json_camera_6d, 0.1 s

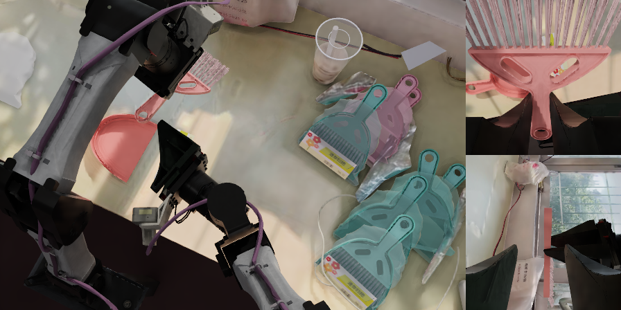R -117 -34 799, -77 -60 19, -1 -28 -96, 51. L -115 -115 805, 16 8 98, 76 62 -18, 18. Camera 952, 0 -27 -96
{"right": {"position": [-0.117, -0.034, 0.799], "rotation": [-0.633, 0.744, -0.213, -0.013, -0.285, -0.958], "gripper": 0.051}, "left": {"position": [-0.115, -0.115, 0.805], "rotation": [0.626, -0.779, -0.042, 0.762, 0.622, -0.178], "gripper": 0.018}}

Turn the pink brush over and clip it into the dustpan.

{"right": {"position": [-0.137, -0.051, 0.801], "rotation": [-0.639, 0.738, -0.216, -0.016, -0.294, -0.956], "gripper": 0.050}, "left": {"position": [-0.116, -0.113, 0.808], "rotation": [0.633, -0.774, -0.035, 0.757, 0.627, -0.181], "gripper": 0.000}}
